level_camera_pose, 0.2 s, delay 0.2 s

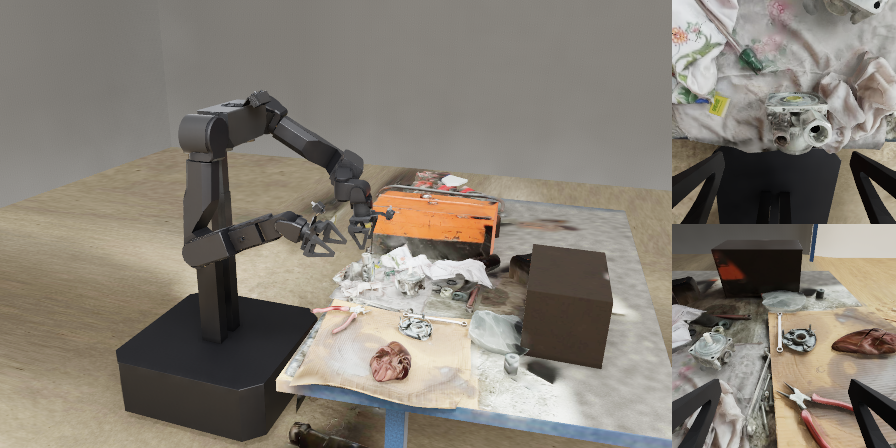R 3 649 1586, 89 31 -33, -35 0 -94, 99. L 96 715 1799, 12 99 -5, -28 -2 -96, 99. Camera 855, 0 34 94, 100 0 0
R501662647589531467465500406099 L524679700512599495472498404099

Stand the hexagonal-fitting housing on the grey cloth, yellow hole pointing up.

L525679697509600498478500403099
